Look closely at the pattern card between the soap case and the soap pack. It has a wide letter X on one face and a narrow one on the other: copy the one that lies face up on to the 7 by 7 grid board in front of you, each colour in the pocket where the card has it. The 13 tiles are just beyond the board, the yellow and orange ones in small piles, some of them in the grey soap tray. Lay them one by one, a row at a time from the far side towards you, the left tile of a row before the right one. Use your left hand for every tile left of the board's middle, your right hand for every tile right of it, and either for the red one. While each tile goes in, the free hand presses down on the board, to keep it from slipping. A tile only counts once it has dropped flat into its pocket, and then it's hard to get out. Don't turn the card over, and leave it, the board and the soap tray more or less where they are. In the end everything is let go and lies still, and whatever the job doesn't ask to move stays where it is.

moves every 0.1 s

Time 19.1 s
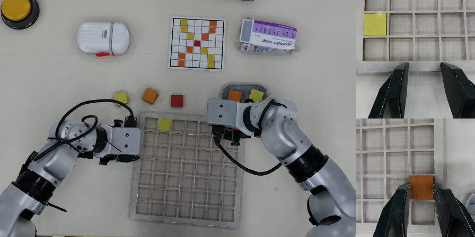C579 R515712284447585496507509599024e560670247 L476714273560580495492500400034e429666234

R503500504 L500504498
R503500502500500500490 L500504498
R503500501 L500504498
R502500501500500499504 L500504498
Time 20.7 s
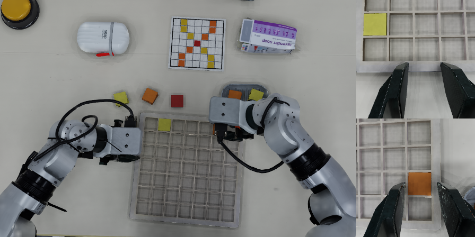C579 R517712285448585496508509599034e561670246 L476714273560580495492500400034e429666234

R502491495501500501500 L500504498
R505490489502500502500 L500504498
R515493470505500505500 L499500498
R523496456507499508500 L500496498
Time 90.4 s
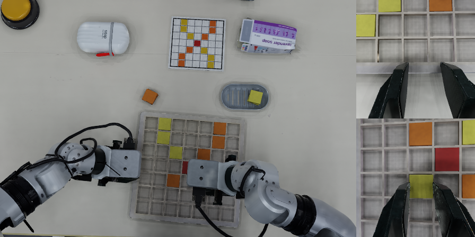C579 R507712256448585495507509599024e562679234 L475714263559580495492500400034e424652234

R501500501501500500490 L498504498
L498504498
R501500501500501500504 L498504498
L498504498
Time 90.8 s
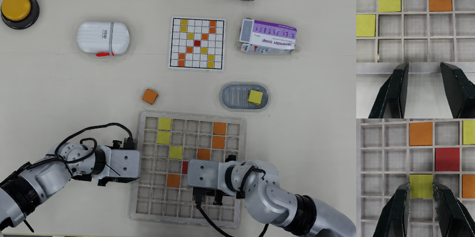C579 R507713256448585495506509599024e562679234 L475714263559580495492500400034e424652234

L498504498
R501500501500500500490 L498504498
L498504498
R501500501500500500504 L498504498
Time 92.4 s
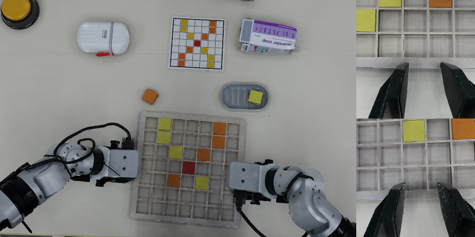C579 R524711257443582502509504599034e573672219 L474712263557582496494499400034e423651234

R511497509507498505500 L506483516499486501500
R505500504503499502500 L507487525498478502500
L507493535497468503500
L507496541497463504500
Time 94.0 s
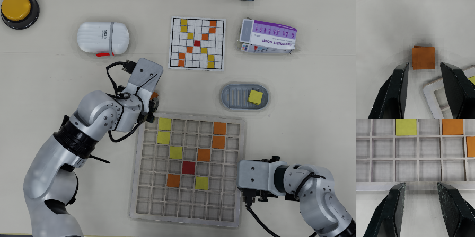C579 R526711259441580504508500600034e574671217 L479711300519591537590499456034e445662254

L503496503
L503496502
L503496502
L504496503
L503496503
L502497502
L501499501
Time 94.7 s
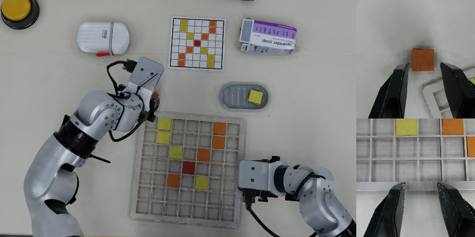C579 R526711259441580504508500600034e574671217 L480710301519590538590499456034e445662254

hold
hold
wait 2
R501500500 L500500501
L500500502500499500500
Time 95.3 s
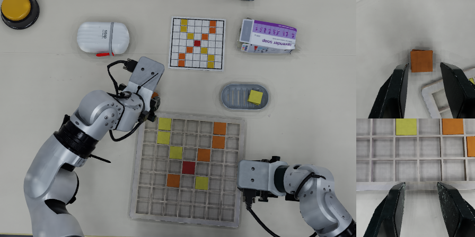C579 R526711259441580504508500600034e574672217 L480710301520590538590499456034e446662254

R501502500 L500501504
R501504500 L500504504500498500500
R500506500 L500507502
R500508500 L499509501
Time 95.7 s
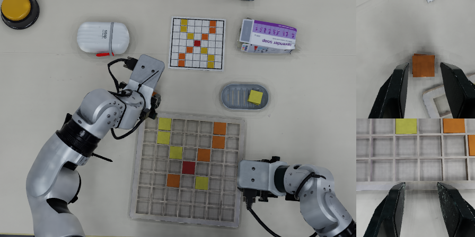C579 R526712258440580504508501600034e574672216 L480711302519590539590499457034e446662254

R500508499 L499509499
R501507500 L499508499
R501505500 L500505498
R502505499 L500504499
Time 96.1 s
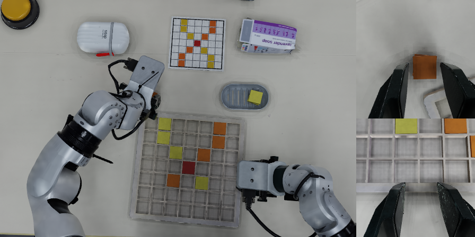C579 R526713259439579504507500600034e574672216 L480712302519590539590500457034e447663254

R502504499 L500503499
R502504499 L499503499
R502504499 L499502499
R502504499 L500502499
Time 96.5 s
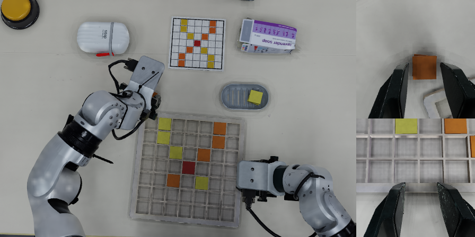C579 R526713259439579504507500600034e574672216 L480713302519590539590499457034e447663254

R502504499 L499502499
R502504499
R502504499
R502504499
R502504499
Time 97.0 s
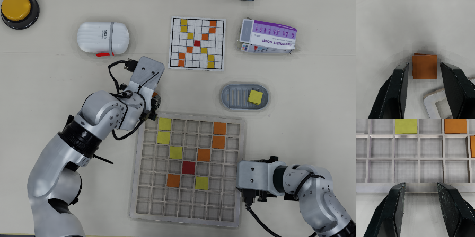C579 R526713259439579504507500600034e574672216 L480713302519590539590499457034e447663254

R502504499 L500500500500500500484
R502504499 L500500500500500500484
R502504499 L500500500500500500491
R502504499 L500500500500500500493
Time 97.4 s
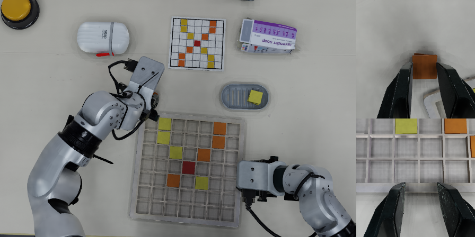C579 R526713259439579504507500600034e574672216 L480713302519590539590499457025e446663254

R502504499 L500497500500500500493
R502504499 L500494500500500500493
R502504499 L501491497500502500490
R502504499 L503488494500504499490
R502504499 L505490482500513498490
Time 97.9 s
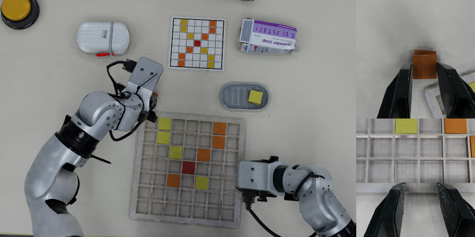C579 R526713259439579504507500600034e574672216 L479711301520590538589500455025e445662253

R502504499 L506494470500521497490
R502504499 L509497454499531496490
R502504499 L512498444499537496490
R502504499 L513498437499542496490
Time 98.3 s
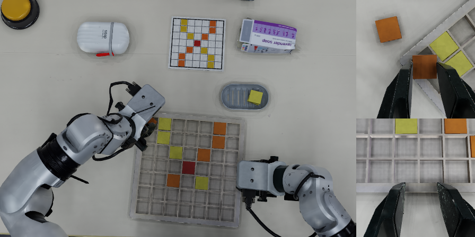C579 R526713259439579504507500600034e574672216 L481710285535590526568495427025e435660247

R502504499 L514498433500545495490
R502504499 L514499432500545495490
R502504499 L513500432499545495490
R502504499 L512500440499540495490
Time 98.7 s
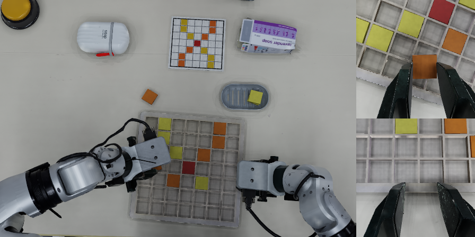C579 R526713259439579504507500600034e574672216 L484710263548588504522492403025e428655241

R502504499 L509500447499535496490
R502504499 L507501461499524497490
R502504499 L504501473499516498490
R502504499 L502503486499508499490
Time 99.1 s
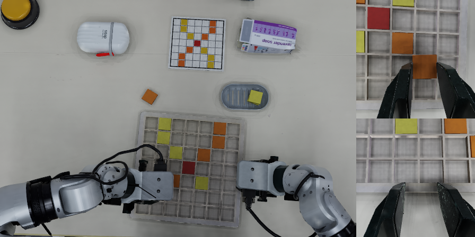C579 R526713259439579504507500600034e574672216 L487710251550586490494492401025e426653239

R502504499 L500505492499504499490
R502504499 L500506495
R502504499 L499506497
R502504499 L499504498
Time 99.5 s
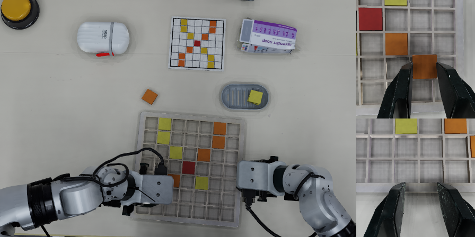C579 R526713259439579504507500600034e574672216 L487711250551585488491492401025e426654238

R502504499 L500503498
R502504499 L500502498
R502504499 L500502498
R502504499 L500502497
R502504499 L500502497
R502504499 L500501498
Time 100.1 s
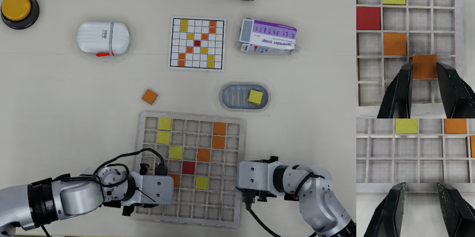C579 R526713259439579504507500600034e574672216 L487711249551585488491491401025e426654238

R502504499
R502504499
R502504499 L500502499
R502504499 L500504499
R502504499 L500505500
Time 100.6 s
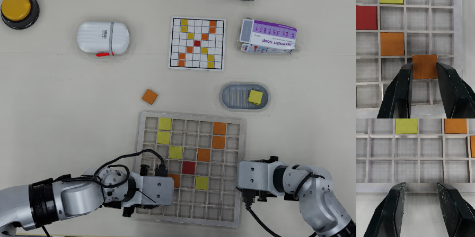C579 R526713259439579504507500600034e574672216 L487712249550585487491490401025e426655238

R502504499 L500504501
R502504499 L500502502
R502504499 L500501502
R502504499 L499501503
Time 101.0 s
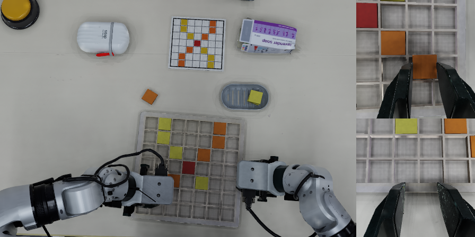C579 R526713259439579504507500600034e574672216 L487713249551585487491491401025e427655238

R502504499 L499500503
R502504499 L498500504
R502504499 L497500505
R502504499 L496501505
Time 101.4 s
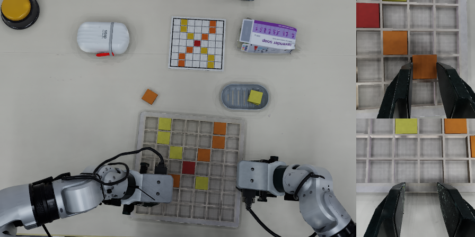C579 R526713259439579504507500600034e574672216 L486713250551585487491490401025e427655238

R502504499 L496501504
R502504499 L497500503
R502504499 L498500502
R502504499
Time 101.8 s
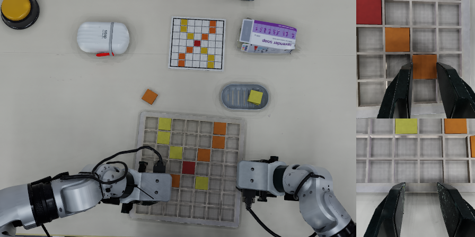C579 R526713259439579504507500600034e574672216 L486713250551585487491490401025e426655238

R502504499
R502504499
R502504499
R502504499
R502504499
R502504499 L499500501500500500514
R502504499 L499500501500500500510
R502504499 L500497500500500500505
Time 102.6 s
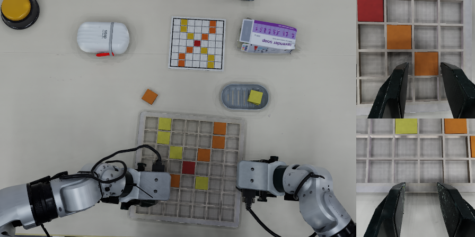C579 R526713259439579504507500600034e574672216 L485713251550586488492491401034e426654238

R502504499 L501493499
R502504499 L498491501501500499500
R502504499 L495490503
R502499499 L484493513503500494500
